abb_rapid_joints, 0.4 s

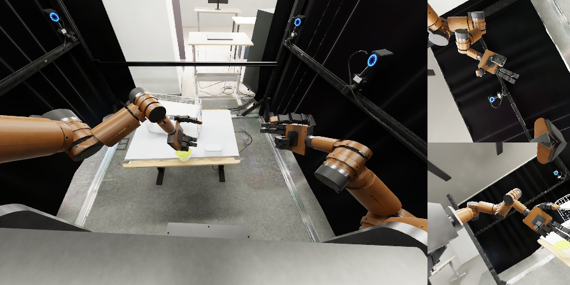R joints 110 -82 62 114 -11 -80 -46, 599 -258 366, 2 98 18, -25 -17 95, 150, tips -95 -46 167, -183 -206 116, -161 -231 110, -37 -90 43, -19 -109 35. L joints -134 -76 -66 72 -24 -85 47, 676 79 235, 24 -97 7, -27 -13 -95, 151, tips -94 46 167, -183 207 116, -160 232 111, -37 90 43, -19 109 35. Torso joints 518. Base. Head 0 50. Camera 96 -4 835, 64 0 -77, 4 -100 3
T_ROB_R: MoveAbsJ [109.5,-81.8,61.6,114.1,-11.3,-80.2,-45.5], vmax, fine, tool0;
T_ROB_R: g_MoveTo 150.0;
T_ROB_R: Set_thumb [-95.1,-45.7,167.3];
T_ROB_R: Set_index [-183.2,-206.2,116.3];
T_ROB_R: Set_middle [-161.1,-231.4,110.4];
T_ROB_R: Set_ring [-37.3,-90.3,42.8];
T_ROB_R: Set_little [-18.9,-109.2,35.3];
T_ROB_L: MoveAbsJ [-133.7,-76.3,-66.3,72.3,-24.2,-85.0,47.4], vmax, fine, tool0;
T_ROB_L: g_MoveTo 151.0;
T_ROB_L: Set_thumb [-93.7,46.0,166.8];
T_ROB_L: Set_index [-182.5,207.1,115.7];
T_ROB_L: Set_middle [-159.6,231.6,110.7];
T_ROB_L: Set_ring [-36.8,90.5,43.0];
T_ROB_L: Set_little [-18.5,109.2,34.6];
Set_torso [518.3];
Set_base [0.0,0.0,0.0];
Set_head [0.0,49.8];

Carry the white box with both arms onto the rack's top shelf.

T_ROB_R: Set_thumb [-94.9,-45.3,167.4];
T_ROB_R: Set_index [-183.5,-206.4,115.9];
T_ROB_R: Set_middle [-161.0,-231.3,110.7];
T_ROB_R: Set_ring [-37.7,-90.6,41.9];
T_ROB_R: Set_little [-19.2,-109.4,34.6];
T_ROB_L: Set_thumb [-94.1,46.0,166.8];
T_ROB_L: Set_index [-182.8,207.3,115.4];
T_ROB_L: Set_middle [-159.0,231.2,111.3];
T_ROB_L: Set_ring [-37.3,90.8,42.2];
T_ROB_L: Set_little [-18.7,109.3,34.3];
Set_base [16.8,-0.2,-0.3];
